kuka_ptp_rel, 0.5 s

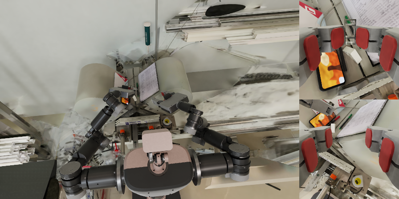R joints -43 113 -153 122 -2 -122 -138, 517 -70 390, 70 37 -62, 47 -88 0, 71. L joints -143 -106 134 -78 -8 85 -31, 676 115 293, 64 -28 -71, -39 -92 0, 16. Camera -197 33 1428, 56 -3 -83, -10 -99 -3

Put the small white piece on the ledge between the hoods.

R: GRIP(70.8)
L: PTP_REL {A1 3.72, A2 0.65, A3 0.90, A4 2.68, A5 3.43, A6 -7.81, A7 -0.39}
L: GRIP(15.9)
